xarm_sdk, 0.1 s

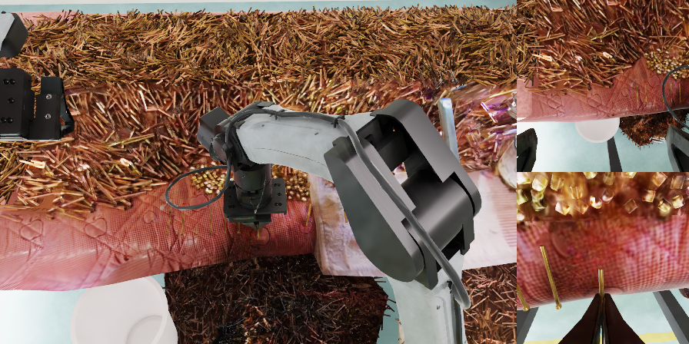R 280 2 21, -7 -5 -100, 1 -100 5, 3. L 274 277 313, 44 -1 -90, -1 -100 0, 98. Camera -30 6 671, 54 -1 -84, -2 -100 0
right.set_servo_cartesian([280.4, 2.0, 21.4, 177.0, 4.1, 0.5])
right.set_gripper_position(27)
left.set_servo_cartesian([273.9, 276.5, 313.3, 179.7, -26.3, -0.4])
left.set_gripper_position(850)

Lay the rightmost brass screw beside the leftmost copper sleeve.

right.set_servo_cartesian([293.7, 5.7, 48.9, 179.9, 0.4, 0.2])
right.set_gripper_position(8)
